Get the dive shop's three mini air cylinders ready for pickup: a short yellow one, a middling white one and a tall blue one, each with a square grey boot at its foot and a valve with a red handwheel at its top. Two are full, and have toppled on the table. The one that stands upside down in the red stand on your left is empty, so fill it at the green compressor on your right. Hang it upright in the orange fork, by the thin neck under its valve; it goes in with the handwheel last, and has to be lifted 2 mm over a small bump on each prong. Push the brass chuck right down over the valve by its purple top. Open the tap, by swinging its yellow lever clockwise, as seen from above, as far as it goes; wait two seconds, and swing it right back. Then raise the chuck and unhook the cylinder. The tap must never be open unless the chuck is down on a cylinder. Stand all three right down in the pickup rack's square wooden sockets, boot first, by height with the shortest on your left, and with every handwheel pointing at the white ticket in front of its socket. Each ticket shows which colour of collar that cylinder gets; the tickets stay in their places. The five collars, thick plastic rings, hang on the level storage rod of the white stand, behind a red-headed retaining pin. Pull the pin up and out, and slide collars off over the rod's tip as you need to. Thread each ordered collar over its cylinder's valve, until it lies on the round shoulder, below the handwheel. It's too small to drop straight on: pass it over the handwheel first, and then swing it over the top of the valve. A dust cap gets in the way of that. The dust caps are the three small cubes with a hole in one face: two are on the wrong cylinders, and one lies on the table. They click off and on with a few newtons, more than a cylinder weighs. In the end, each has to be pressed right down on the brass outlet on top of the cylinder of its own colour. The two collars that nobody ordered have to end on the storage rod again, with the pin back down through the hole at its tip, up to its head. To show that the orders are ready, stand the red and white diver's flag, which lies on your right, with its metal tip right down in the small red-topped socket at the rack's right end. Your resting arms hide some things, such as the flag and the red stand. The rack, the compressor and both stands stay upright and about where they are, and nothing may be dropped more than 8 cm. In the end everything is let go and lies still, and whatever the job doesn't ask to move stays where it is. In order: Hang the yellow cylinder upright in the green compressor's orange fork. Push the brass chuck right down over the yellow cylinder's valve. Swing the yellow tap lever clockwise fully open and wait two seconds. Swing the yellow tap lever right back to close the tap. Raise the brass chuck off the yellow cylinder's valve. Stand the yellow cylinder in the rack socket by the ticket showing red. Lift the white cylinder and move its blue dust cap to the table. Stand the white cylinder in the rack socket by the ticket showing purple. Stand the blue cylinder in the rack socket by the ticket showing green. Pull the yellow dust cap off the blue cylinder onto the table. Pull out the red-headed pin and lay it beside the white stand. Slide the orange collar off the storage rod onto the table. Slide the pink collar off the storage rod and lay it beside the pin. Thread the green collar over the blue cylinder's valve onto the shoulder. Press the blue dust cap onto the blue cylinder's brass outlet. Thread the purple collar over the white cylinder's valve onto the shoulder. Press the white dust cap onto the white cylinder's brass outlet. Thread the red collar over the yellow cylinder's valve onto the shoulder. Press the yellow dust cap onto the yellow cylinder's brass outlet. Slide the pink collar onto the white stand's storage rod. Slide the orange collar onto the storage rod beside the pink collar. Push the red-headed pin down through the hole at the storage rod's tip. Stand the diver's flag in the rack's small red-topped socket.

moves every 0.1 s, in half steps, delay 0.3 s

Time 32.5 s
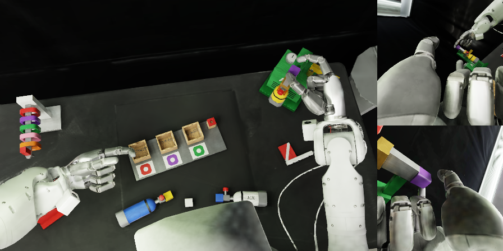C571 R564688352419500558442500419039e591714228 L460701298589454494545580540057e396647232

R500472500500500502493
R502472500500500502493
R502486502
hold
